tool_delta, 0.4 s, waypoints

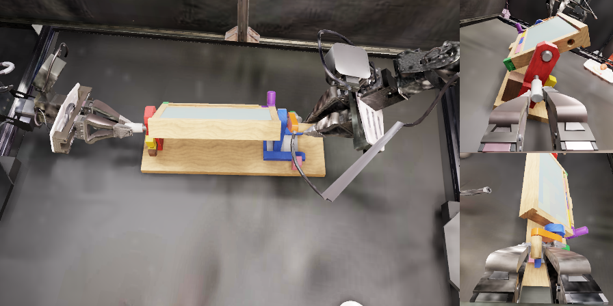R 121 558 309, -71 71 1, 0 -1 100, 13. L -188 628 347, 98 18 -11, -3 -38 -93, 13. Camera 699, -1 90 43, 100 1 0

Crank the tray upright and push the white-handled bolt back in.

R485487512502498499487 L500500501500500500487
